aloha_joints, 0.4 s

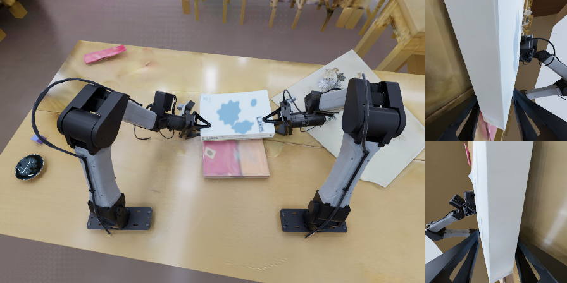R joints -8 124 66 -37 -68 -3, 354 -199 41, 9 93 -37, -7 -36 -93, 56. L joints -18 118 52 15 60 -44, 329 46 41, 2 -92 -39, 4 -39 92, 55. Camera -79 3 730, 46 1 -89, 1 -100 -1
[-0.319, 2.059, 0.899, 0.260, 1.047, -0.768, 0.56, -0.132, 2.160, 1.152, -0.648, -1.194, -0.053, 0.57]

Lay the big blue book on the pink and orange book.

[-0.323, 2.028, 0.902, 0.314, 1.092, -0.766, 0.48, -0.138, 2.119, 1.143, -0.628, -1.252, -0.052, 0.46]
